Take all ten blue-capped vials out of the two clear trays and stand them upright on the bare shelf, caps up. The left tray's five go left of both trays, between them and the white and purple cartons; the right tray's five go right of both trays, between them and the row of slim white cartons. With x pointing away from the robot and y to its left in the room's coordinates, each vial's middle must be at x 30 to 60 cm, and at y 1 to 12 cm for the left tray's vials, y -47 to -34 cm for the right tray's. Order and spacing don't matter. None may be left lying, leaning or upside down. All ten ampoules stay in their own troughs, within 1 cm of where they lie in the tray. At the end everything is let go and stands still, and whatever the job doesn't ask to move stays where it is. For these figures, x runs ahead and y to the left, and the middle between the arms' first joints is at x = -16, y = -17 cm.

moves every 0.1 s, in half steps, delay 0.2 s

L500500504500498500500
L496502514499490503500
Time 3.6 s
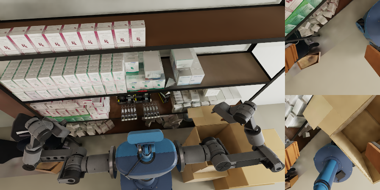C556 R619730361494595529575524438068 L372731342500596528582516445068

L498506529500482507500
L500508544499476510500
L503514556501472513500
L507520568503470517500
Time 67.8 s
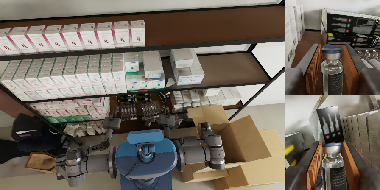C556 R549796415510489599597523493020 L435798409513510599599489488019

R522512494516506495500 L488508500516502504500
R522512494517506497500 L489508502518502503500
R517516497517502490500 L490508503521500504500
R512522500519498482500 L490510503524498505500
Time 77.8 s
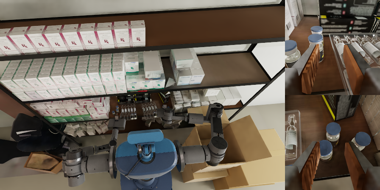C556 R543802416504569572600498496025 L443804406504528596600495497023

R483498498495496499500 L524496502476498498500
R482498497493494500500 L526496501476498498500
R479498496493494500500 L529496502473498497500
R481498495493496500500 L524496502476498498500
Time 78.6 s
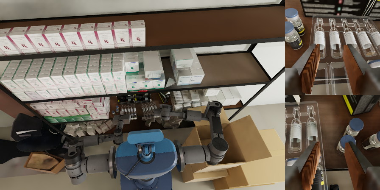C556 R534801414499576564600497505025 L454803407502561579600492503023

R479498496493494500500 L528496500474498499500
R482498497495494499500 L524496502477498500500
R482498497493494500500 L523496500477498500500
R482500497493494500500 L525496499475498501500
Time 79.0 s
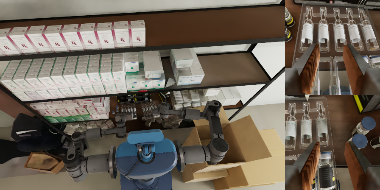C556 R531801414498580560600497508025 L459802407502574568600493505023

R482500497493494500500 L523496500477498500500
R489500497 L513498499488500500500
R489500497496498500500 L512500500488500500500
R486502496495496499500 L516500500481498499500
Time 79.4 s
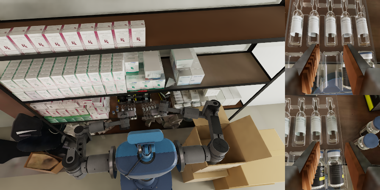C556 R527800413495583556599497514025 L463801407500585553599494508023

R485502497495494499500 L518498499480498498500
R487502498493496500500 L514500501484498500500
R490504499493496500500 L512502500486498499500
R490508499495496499500 L512504497485498497500
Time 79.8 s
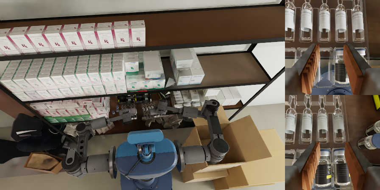C556 R524801412494585552599497517025 L467802407500591541599495510023

R492508498495496499500 L509504499486498499500
R492506498496496500500 L510502501487498501500
R493506500496498500500 L509502499488498500500
R496504500 L508502498492500498500
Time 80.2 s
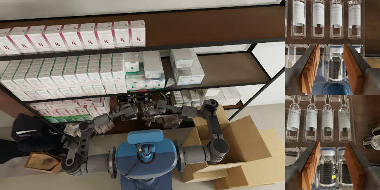C556 R522802412493587548598497520025 L469802407501595531599496512023

R497504499497498499500 L504504500495500499500
R500506500 L503506501
R500506500 L500506500496500500500
R500504500497500499500 L500506500
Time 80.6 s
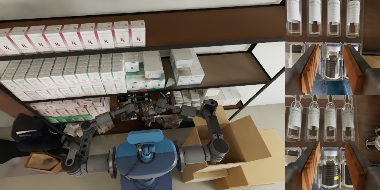C556 R521803412493589546598497521025 L470803407501597526599496512023

R500504500 L502506499
R500504500 L502504499497500499500
R500504500 L501504502
R500504500497500499500 L501504502497500499500
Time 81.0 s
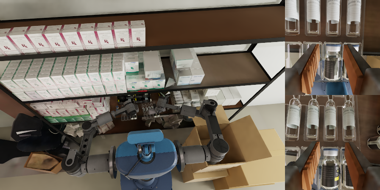C556 R521804412493589545598497521025 L470804407501597523599496513023

R500504500 L502504499
R498504501 L502504499497498499500
R500504500 L500506500
R500504500498500501500 L500506500496500500500
